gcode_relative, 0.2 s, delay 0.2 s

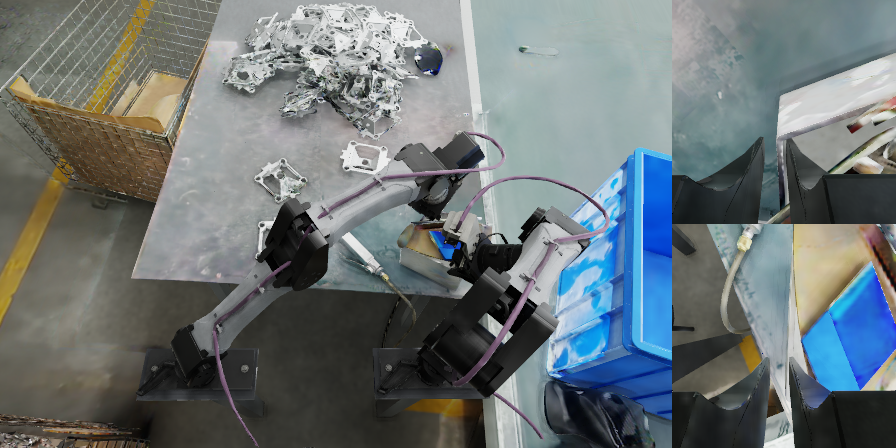R 173 -269 119, 35 63 -70, 90 -44 6, 13. L 320 -238 95, 38 -31 -87, -65 -76 0, 15. Camera -150 -18 876, 49 -2 -87, -1 -100 2

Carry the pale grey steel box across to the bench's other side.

T1 G91 G1 X-0.3 Y-1.0 Z0.3 A0.1 B0.0 C-0.1 S13.0
T2 G91 G1 X0.4 Y-0.2 Z-3.6 A0.2 B-0.2 C-0.3 S12.9
